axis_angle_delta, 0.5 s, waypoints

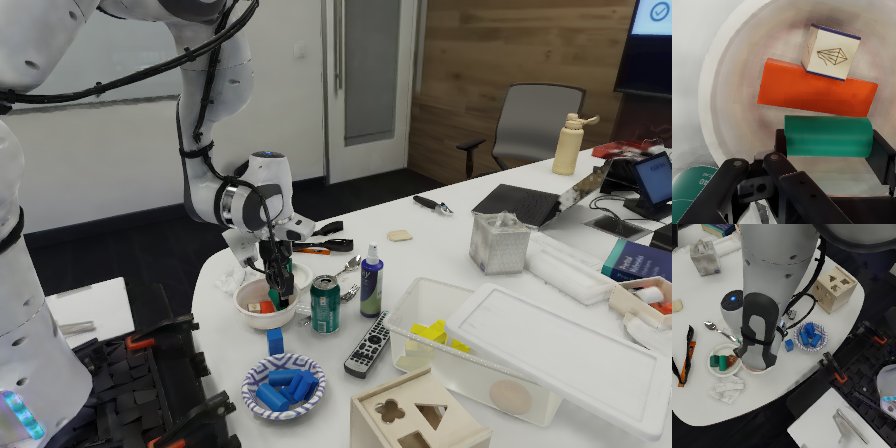R 443 250 44, -1 0 -100, 6 100 0, 60. Camera 142 -521 628, 46 77 -44, 86 -51 -1

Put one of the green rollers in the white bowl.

position: 0.3 -0.3 -0.5; rotation: -0.02 -0.52 0.85 1.3; gripper: 2.0
